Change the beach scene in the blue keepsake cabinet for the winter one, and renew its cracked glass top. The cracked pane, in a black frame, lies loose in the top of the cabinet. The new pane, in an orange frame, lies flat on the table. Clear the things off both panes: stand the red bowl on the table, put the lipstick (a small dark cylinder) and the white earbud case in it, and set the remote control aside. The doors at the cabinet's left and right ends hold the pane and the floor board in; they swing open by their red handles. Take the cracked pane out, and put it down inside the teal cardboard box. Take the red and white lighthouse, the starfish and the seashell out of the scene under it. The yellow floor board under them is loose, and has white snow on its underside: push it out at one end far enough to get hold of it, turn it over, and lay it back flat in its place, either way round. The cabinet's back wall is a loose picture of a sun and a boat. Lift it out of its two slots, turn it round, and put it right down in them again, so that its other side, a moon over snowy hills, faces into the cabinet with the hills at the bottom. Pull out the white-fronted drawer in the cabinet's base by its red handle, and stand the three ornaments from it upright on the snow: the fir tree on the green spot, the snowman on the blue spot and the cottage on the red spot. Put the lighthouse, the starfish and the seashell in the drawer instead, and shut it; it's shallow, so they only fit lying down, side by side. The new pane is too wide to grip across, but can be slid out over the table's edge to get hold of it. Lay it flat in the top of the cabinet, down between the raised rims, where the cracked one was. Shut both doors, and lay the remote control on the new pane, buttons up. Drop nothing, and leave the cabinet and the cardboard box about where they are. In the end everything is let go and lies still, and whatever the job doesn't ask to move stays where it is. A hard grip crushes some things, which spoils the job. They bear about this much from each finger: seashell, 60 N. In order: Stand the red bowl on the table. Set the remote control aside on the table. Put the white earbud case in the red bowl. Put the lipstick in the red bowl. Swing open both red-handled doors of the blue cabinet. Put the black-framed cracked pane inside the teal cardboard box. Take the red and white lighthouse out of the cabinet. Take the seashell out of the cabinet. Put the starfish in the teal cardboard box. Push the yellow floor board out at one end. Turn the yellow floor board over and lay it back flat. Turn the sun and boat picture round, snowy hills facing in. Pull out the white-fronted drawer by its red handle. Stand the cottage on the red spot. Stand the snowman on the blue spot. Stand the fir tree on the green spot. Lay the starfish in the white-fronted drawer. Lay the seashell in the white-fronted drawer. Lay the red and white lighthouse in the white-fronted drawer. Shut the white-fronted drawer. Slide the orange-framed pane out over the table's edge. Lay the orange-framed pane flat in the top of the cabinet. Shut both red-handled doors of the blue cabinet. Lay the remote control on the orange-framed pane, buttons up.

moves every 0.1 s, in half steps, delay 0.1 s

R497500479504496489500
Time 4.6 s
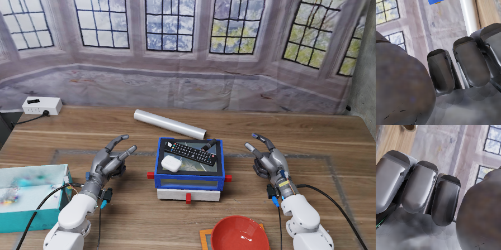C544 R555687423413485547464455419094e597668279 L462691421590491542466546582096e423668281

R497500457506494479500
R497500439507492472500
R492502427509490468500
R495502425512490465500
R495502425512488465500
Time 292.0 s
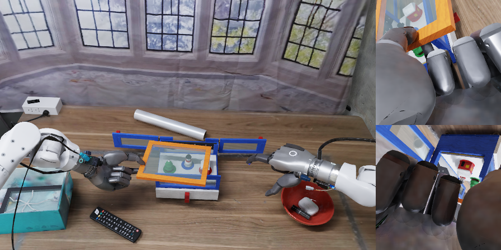C544 R563692394466591522547537420091e631620291 L474687401599502510499599487008e402632308

L515498538500492500495e513486523
L511498530500494500495e507482520
L506502522499496501495
L502502520499494501495
L510500515
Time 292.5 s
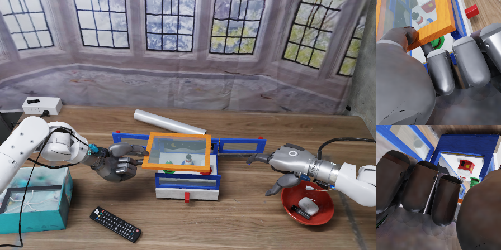C544 R563692394466591522547537420091e631620291 L476687410598503518500599487008e406631312

L511500512500498500495
L508500515500496500495
L508500515
L508500512499498501495
L507498505e498490504
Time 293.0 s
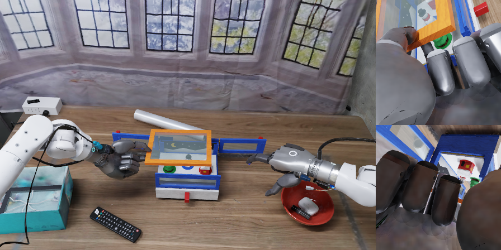C544 R563692394466591522547537420091e631620291 L477687413598503520500599486008e407631314

L506498500e496492501
hold
hold
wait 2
L500508500507500502495
L499516501514500504495
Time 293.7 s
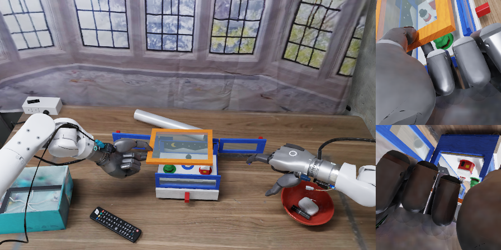C544 R563692394466591522547537420092e631620291 L478687414598504521499599487008e407630314

L500524497515500505495
L502526496515500505495
L504522496510500502495
L503522495
L501518499
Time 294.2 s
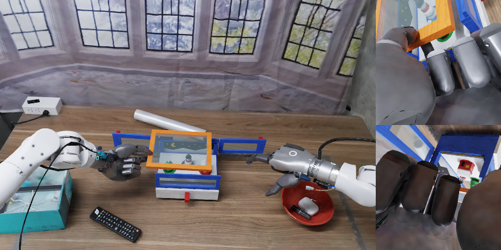C544 R563692394466591522547537420092e631620291 L478692414598505521495600499008e405633310

L501518499
L504516499
L504512496
L505508493
L503504492
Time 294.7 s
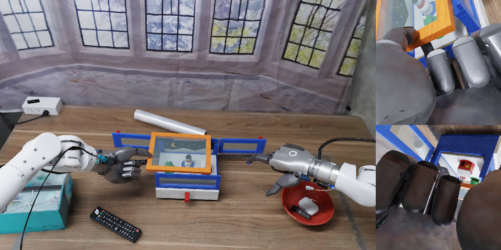C544 R563692394466591522547537420092e631620291 L477695414598505522495600499008e405634309

L502504490
L499504490
L501506492497502500495
L500508494
L502508496493500501495
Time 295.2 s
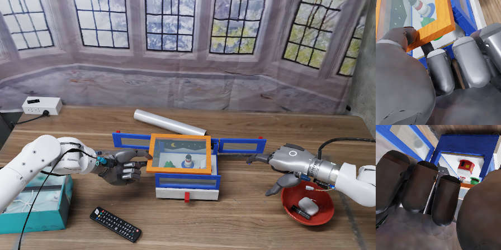C544 R563692394466591522547537420092e631620291 L477695413598504521496600498008e405634309

L504510496490500501495
L506510498490502501495
L504512499490502501495
L504510499493500501495
L504508499
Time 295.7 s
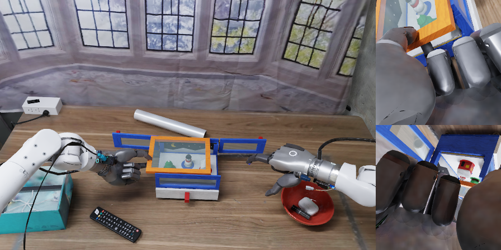C544 R563692394466591522547537420092e631620291 L477697413598506521495600491008e407634312

L504504499499502499523
L504504499499502499523
L504502499500500500515
L503504497
L502506496
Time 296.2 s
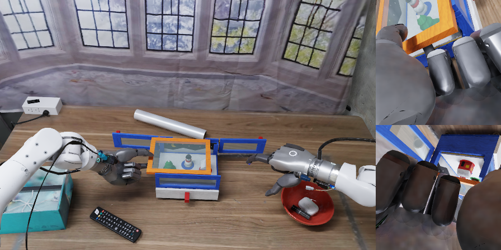C544 R563692394466591522547537420092e631620291 L478697413598506521496600491026e408633312

L499506499
L499506499
L483504499504500499500
L467502499510498496500
L459496505510496496500
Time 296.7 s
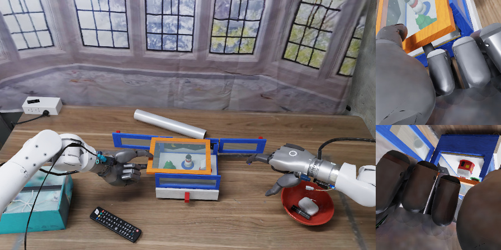C544 R563692394466591522547537420092e631620291 L476697413598504521497600493026e407634312

L463492506510496496500
L483482517510498496500
L499476523506498498500
L516476521504498499500
L524478518
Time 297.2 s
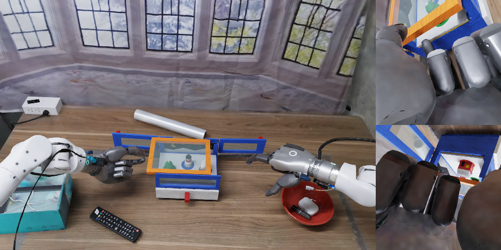C544 R563692394466591522547537420092e631620291 L471694416597501523499600500026e404634309

L531488508
L530492503
L525494502
L518496500
L517496498
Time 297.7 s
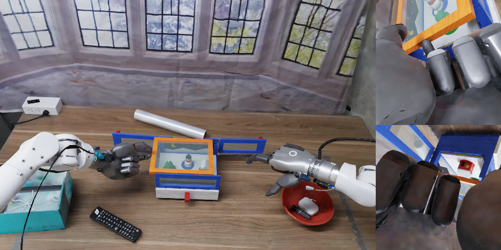C544 R563692394466591522547537420092e631620291 L476692418597501524499600501026e406634310

L517498498
L520498498
L523498499
L518498500
L513498499
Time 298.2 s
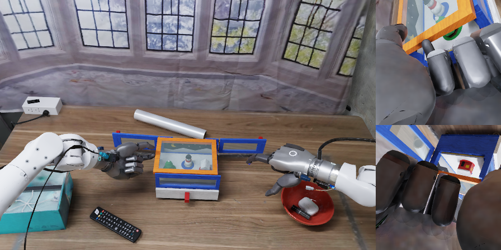C544 R563692394466591522547537420092e631620291 L479692418597501524499600501026e406635310

L507500499
L504500499
L504500499
L504500499
hold
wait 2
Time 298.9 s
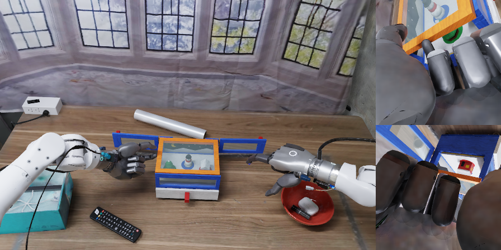C544 R563692394466591522547537420092e631620291 L480692418597500524499600501026e407635310

hold
R500498518500508497500 L479496500
R502498536499514496500 L459492502503502500500
R500494554499518493490 L453490510511506509500
R502494568498522491490 L461490516516512518500
R498488555500518494500 L478488511513510515500
R498488555500520494487 L484488512513510515500
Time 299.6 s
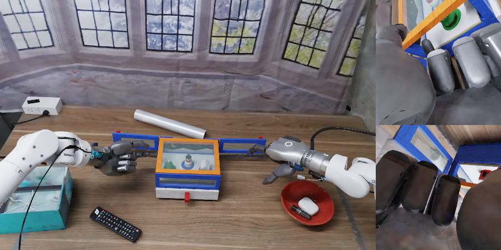C544 R564692406474593525536533413084e630621293 L474691419598505517493599509026e405632311

R499492565498524491487 L484492512517514519500
R495490555498518494500 L487490512515512516500
R495488558500520494490 L487486512516512518500
R503494570499528493490 L482490513520516522500
R496492547499518496500e480522520 L487490509515512514500
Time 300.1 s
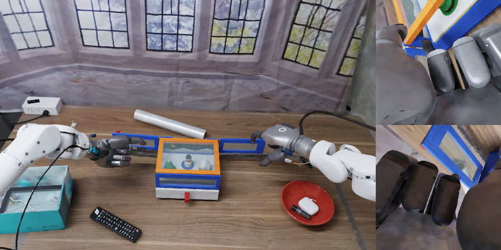C544 R566692422488596527517529406059e625624300 L470689421597522506478594526026e404628312

R495494539500518494500e479522519 L487490509515512514505
R504502550498528491500 L482496510520516522505
R494506545496528493500 L481492514523518525506
R489502536499524496500 L485490513521518524500
R497502518500514497500 L484492512521518524505
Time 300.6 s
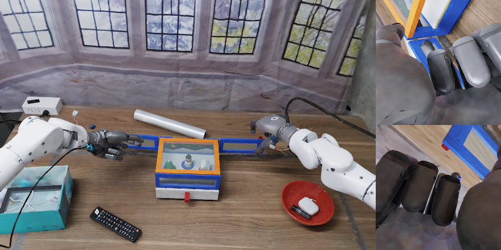C544 R566692432498596526501526404059e620628306 L468688424593536498468584543033e403626313

R496500504 L482494513523518525500
L482494513523518525505
L484496512521518527500
L482496510521518527505
L482496510521518524500
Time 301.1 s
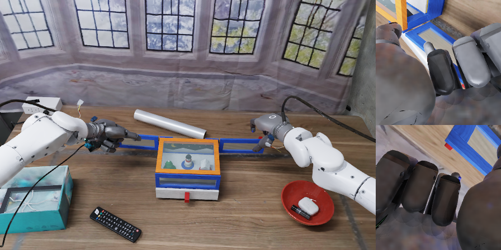C544 R565693433500596526497526404059e618629307 L464688427579560493459562567040e402623313

L482498510521518524505
L482502510521518527500
L484502509521520527506
L484500509521520524505
L481502509521518524505
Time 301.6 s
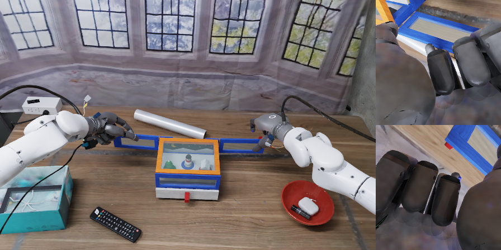C544 R565692433500596526497526404059e618629307 L461688430562578494461538584048e401621313

L481504509521518527500
L482504510521518527505
L482502510520518525500
L481504509520518525500
L480506510521518527500
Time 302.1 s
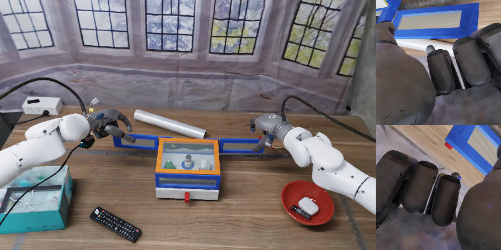C544 R565692433500596526497526404059e618629307 L458689432544590500470515594054e400620312

L478508511520516528500
L480508510518516527500
L481506512518518527500e500506497
L481506512518516527500e500508497
L487506506510508515500
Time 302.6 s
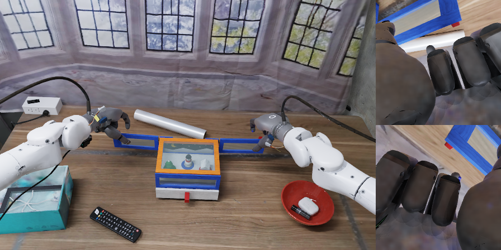C544 R565692433500596526497526404059e618629307 L453691435519597513487489598054e400620312

L493506504509508513500
L490508506514512519500
L490508506513510518500
L490508506510510518500
L488506508513512521500
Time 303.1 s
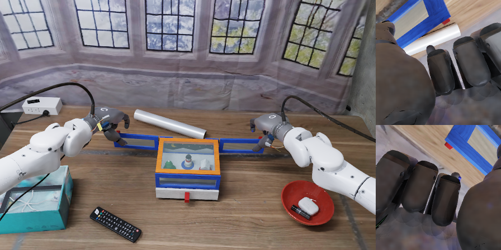C544 R565692433500596526497526404059e618629307 L452693436506597522498478597054e400621312

L493504507509508513500
L494502502
L494498502
L496496504
L494498502
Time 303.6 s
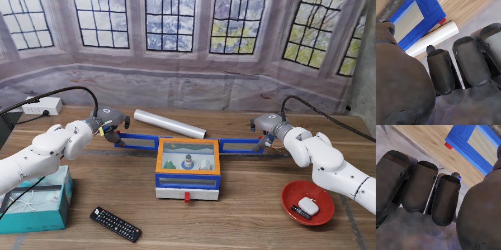C544 R565692433500596526497526404059e618629307 L451693437502597526503474597054e401621312

L494498502
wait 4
R500518500 L500516500
R501534501 L497534500
R502542496 L499544493
R501544489 L500546484
R500526470497500503500 L498528467497500497500
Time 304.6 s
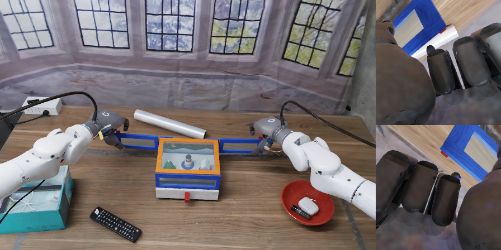C544 R565697434500596527497527404059e618631307 L450698437501596527503473596054e401623312

R500512455496500504500 L497512452495500494500
R498502443495500510500 L498504440492498491500
R491500439495500512500 L501504435494500490500
R484502437494498511500 L510502433494500490500
R477502438492498512500 L514502434492500488500
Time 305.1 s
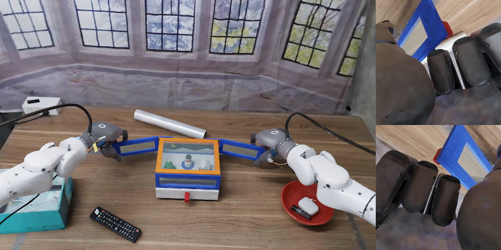C544 R564700422494597523495523403059e622630300 L451700425508597523501477597054e396622305

R470500442494498514500 L525502438492502488500
R465500445495498512500 L530502441492502488500
R459500448494498511500 L537500446492500488500
R455500452492498512500 L543500449492500488500
R447500459494498514500 L550500453492502488500
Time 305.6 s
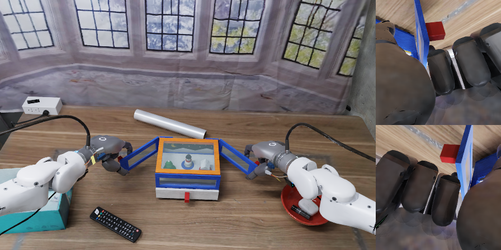C544 R556699408483597517494517402059e626629294 L458700411518597516499484599054e391621298

R448500466495498512500 L551500461492504488500
R464500478497498508500 L533500476496502493500e499512490
R467500484497498505500e495518497 L529500485498500494500e502514493
R465500488495500507500e492520499 L532502485496500493500
R461500486497500508500 L536500484496502493500
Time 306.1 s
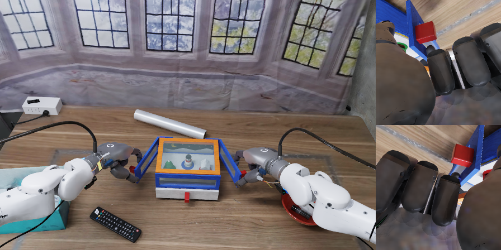C544 R547699402476596513494512401059e626631293 L466700404525596512499488599054e390622296

R475498490498498507500 L526500487
R481500493 L525500492499502496500
R482500497498500504500 L523500493
R482500497 L523500493497502497500
R480498496 L522498494496502496500
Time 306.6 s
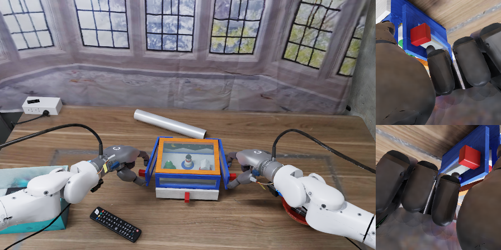C544 R541699400472595511494510401059e625633294 L472700402529595510500490599054e391623296

R480498496498498504500 L520498496
R480500496 L519498497
R486500499 L517498498500500497500
R493500501 L513498497
R496500498 L509498498
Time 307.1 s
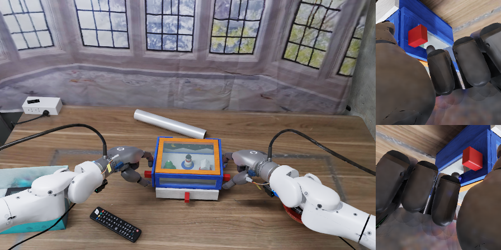C544 R538699400470595511494509401059e624634294 L475700401531595509500491600054e392624297

R496500498 L504498499
R496500498 L504498499
R496500498 L504498499
R496500498 L504498499
R496500498 L504500499
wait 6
R508492501 L490488501
R517484501 L479474503
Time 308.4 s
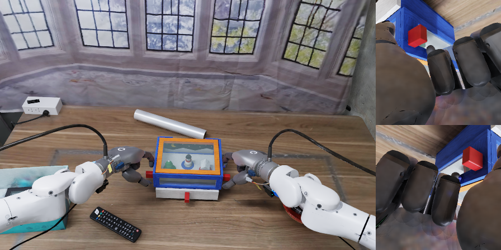C544 R538699400470595510494509401059e624633294 L476700401531595508500491600054e391623296

R520456504 L468460494500506503500
R524432508 L457452487500512506500
R537444521 L449484476501518507505
R551474530 L445520471501520510505
R561496529 L440546462496520511500
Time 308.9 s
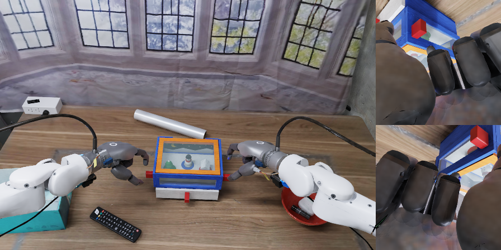C544 R542690401469595510496509401059e627629293 L470694396529595505513491599057e388618293

R547498520 L458534476495510507500
R536496516 L459534475497510505500
R532496515 L460542464497518508500
R537498518 L450554456495520510500
R530496516e500506494 L463536474495510507500
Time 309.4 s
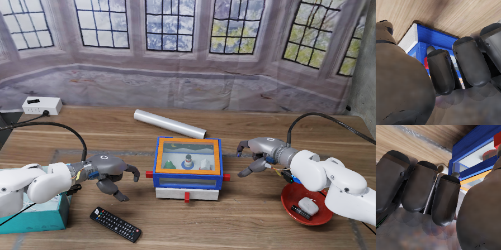C544 R550690404469595510495509400059e628627292 L461703387523597498529495595058e387618291

R518498508e499510493 L470530473497510505500
R508500503 L472530466500514506500
R508502501 L469532466497514505500
R508500503 L473528470497510505500
R508500503 L478522482498508504500
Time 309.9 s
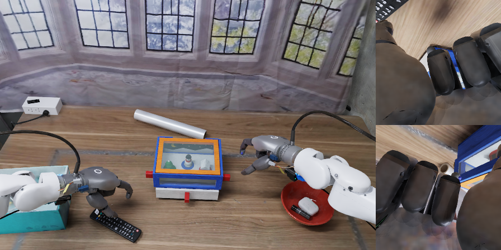C544 R552689405469595510495509401059e628628291 L455710379518598494541498591058e387619290

R507500502 L484518482500506503500
R506500500 L485516486500504503500
R504500502 L488512487499504501500
L487512488499504501500
L488512489
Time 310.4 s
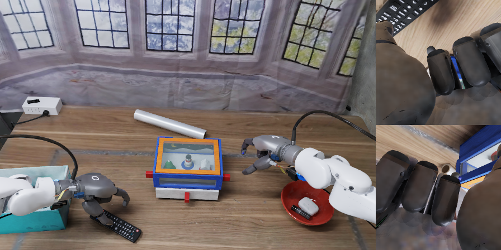C544 R553689406470595510494509401059e628628291 L453713375517598493547499588058e387619290

L489512488500504503500
Re496512496 L489510488
Re496512496 L492506494e500508494
L493504498e500508494
L492502499
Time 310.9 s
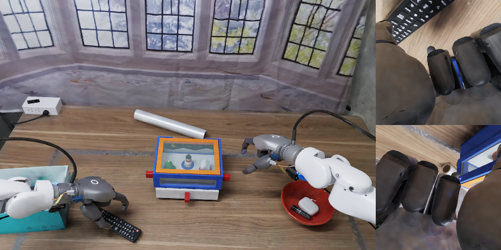C544 R553689406470595511494509401059e628629291 L452715373516598492549499587058e387620290

L493502501
L493502501
L493502501
L494500502
L496500501
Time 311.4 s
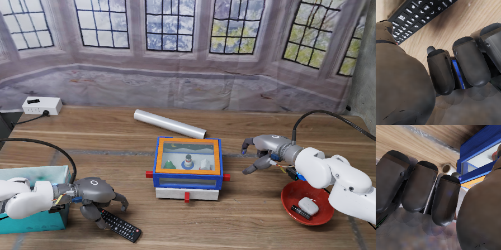C544 R553689406470595511494509401059e628629291 L452715373516598492549499587058e387620289

hold
hold
hold
hold
L500514500
L499528499
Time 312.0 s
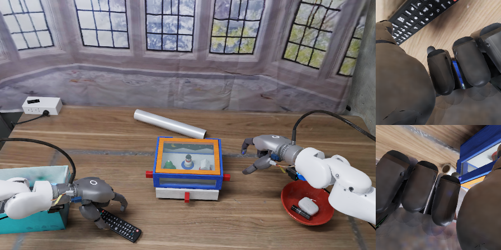C544 R553689406470595510494509401059e628629291 L451716373515599492549499587058e387621289

L502534496
L503534495
L503530495
L503524495
L505516493
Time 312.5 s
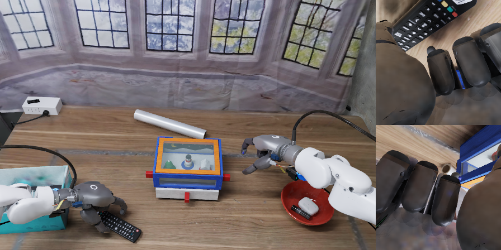C544 R553689406470595510494509401059e628629291 L450722373515599493548499588058e389623291

L504514496
L504516496
L504518496
L506520495
L506514495
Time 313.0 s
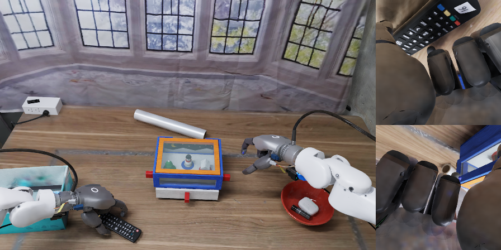C544 R553689406470595510494509401059e628629291 L450725373515599493548499588058e390625292

L505508493499502499460
L502504496499502499460
L503502497497500500463
L503504497499500501463
L504504496500500500463
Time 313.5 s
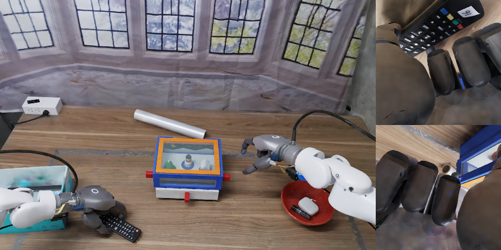C544 R553689406470595510494509401059e628629291 L450726373515598492549499587041e390626292

L502502496
L502502496
L500502497
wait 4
L500480497
L500456497
L513420518
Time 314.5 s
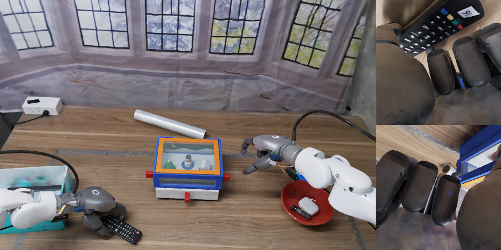C544 R553689406470595510494509401059e628629291 L451725371515598490549501587041e390625292

L527394540
L549386558506500498490
L558392566
L569400572506500498490
L578404575506498498490
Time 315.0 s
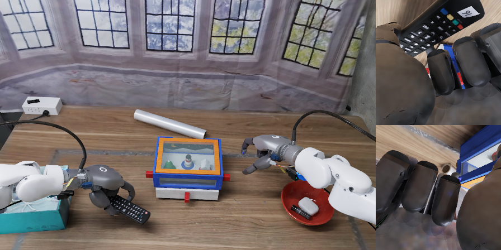C544 R553689406470595510494509401059e628629291 L460705379515598489548503588041e388619293

L571424568506498498490
L563440559506498498490
L556450554504496499490
L539460541e516510521
L543464542506496498490e518514524
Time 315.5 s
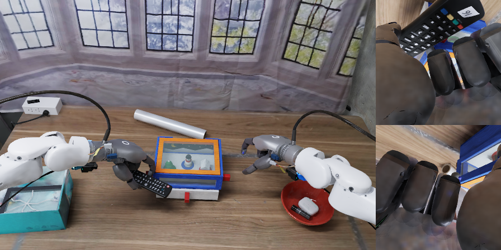C544 R553689406470595510494509401059e628629291 L475691392515598490546502589041e394619303

L551470548504494499490
L562468552
L544468541
L543470545506496498490
L546478552504492499490
